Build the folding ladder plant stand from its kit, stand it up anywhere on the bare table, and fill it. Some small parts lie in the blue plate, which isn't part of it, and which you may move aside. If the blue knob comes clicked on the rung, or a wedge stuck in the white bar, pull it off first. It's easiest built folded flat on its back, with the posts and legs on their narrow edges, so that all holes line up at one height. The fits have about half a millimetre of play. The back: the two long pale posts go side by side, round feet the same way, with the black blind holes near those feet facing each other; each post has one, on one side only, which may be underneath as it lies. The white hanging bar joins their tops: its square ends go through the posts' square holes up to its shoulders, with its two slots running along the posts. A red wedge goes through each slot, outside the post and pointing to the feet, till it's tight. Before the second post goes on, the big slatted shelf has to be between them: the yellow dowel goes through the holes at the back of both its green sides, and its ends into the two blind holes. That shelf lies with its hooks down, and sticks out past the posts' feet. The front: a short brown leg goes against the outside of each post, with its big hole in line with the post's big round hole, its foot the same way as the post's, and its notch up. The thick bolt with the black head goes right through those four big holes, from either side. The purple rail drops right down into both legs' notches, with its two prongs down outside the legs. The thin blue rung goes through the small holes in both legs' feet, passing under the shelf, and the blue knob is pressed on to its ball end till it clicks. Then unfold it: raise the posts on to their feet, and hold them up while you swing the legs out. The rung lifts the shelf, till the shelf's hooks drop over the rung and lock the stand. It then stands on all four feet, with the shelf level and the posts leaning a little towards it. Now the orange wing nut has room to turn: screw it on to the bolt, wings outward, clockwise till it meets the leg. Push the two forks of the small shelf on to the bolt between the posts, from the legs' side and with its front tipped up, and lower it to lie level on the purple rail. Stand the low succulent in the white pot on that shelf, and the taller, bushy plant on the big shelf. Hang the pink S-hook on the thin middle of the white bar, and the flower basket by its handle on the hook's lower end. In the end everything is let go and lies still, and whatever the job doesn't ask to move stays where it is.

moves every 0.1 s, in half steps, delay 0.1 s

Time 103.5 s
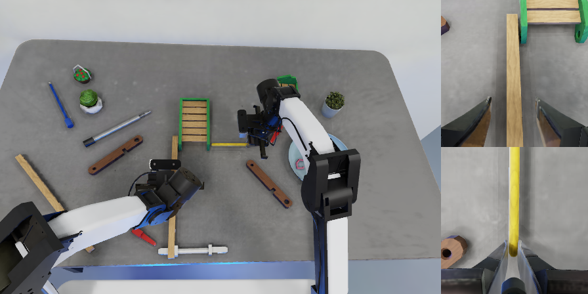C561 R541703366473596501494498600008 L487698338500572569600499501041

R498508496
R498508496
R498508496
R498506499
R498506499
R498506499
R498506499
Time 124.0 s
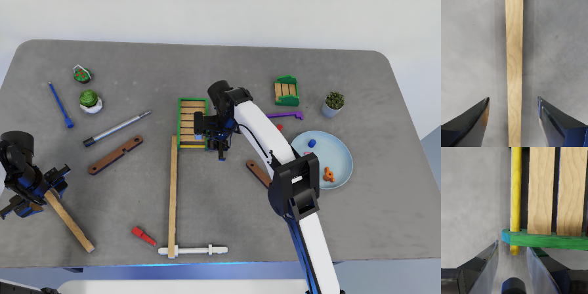C561 R512705364474596500494498600025 L413695316503600499572499570045

L499498504
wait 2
L499514502
L500530503
L499542502
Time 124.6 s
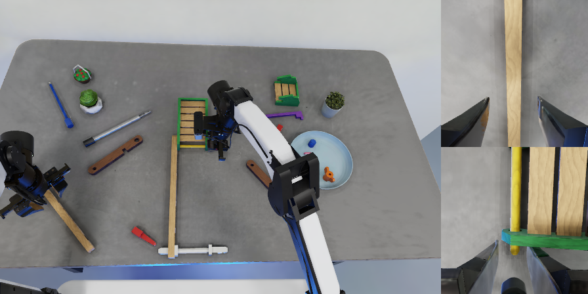C561 R512705364474596500494498600025 L413696316502600500572499570045

L500544503
L500538503
L500532503
L500526503
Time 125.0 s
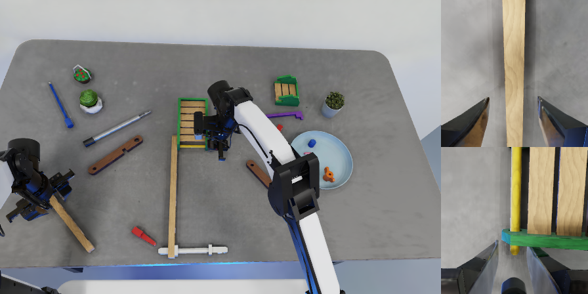C561 R512705364474596500494498600025 L413704316502600499572499570045

L500524500
L500514500500500500490
L500506500500500500490
L500502500500500500494
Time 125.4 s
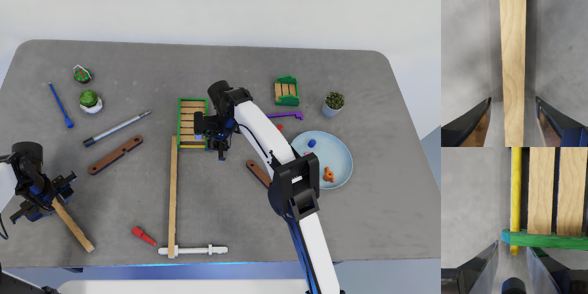C561 R512705364474596500494498600025 L413707316502600500572499570039

hold
hold
hold
L501502498500500500464
L501500498500500500464
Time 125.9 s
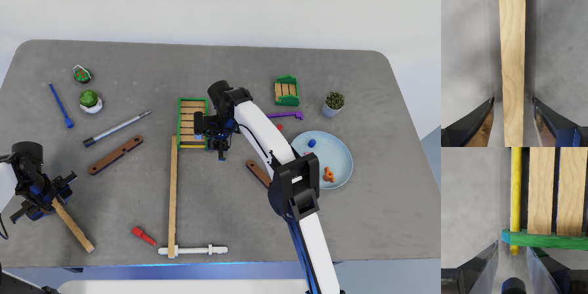C561 R512705364474596500494498600025 L413707316502600500572499570029

L501500498500500500478
L501500498500500500484
L501500498500500500484
L500500500500500500484
L501484498
L501466498
